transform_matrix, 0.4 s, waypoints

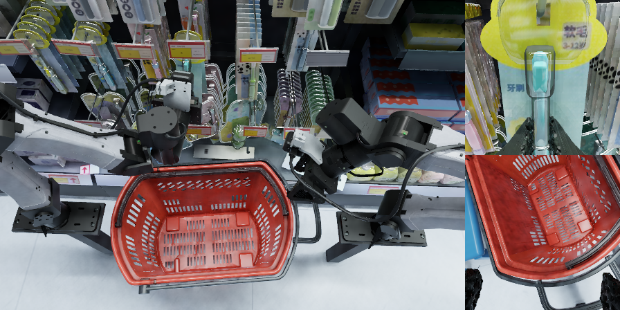R 59 -166 568, -9 57 -82, 91 -30 -30, 82. L 261 84 643, 99 -12 -3, -12 -99 -5, 14. Camera -206 -25 1222, 45 0 -90, 3 -100 2
right matrix: 0.413 0.906 -0.090 0.059 0.770 -0.295 0.565 -0.166 0.486 -0.303 -0.820 0.568; gripper: 0.082
left matrix: 0.025 -0.121 0.992 0.261 -0.052 -0.991 -0.119 0.084 0.998 -0.049 -0.031 0.643; gripper: 0.014

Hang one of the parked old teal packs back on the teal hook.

right matrix: 0.409 0.908 -0.089 0.060 0.774 -0.293 0.562 -0.166 0.484 -0.299 -0.822 0.568
left matrix: 0.038 -0.097 0.995 0.247 -0.030 -0.995 -0.096 0.088 0.999 -0.026 -0.041 0.657; gripper: 0.000
